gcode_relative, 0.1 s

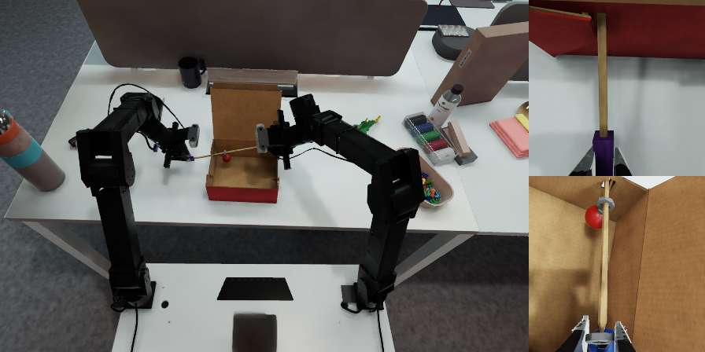R 403 -24 129, 26 66 -71, 89 13 44, 18. L 407 223 56, -1 -50 -87, -100 1 1, 11. Camera -182 -1 871, 54 -2 -84, 0 -100 3

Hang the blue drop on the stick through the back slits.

T1 G91 G1 X-0.2 Y2.5 Z-1.0 A0.0 B0.0 C0.0 S11.5
T2 G91 G1 X0.0 Y0.0 Z0.0 A0.0 B0.0 C0.0 S0.0
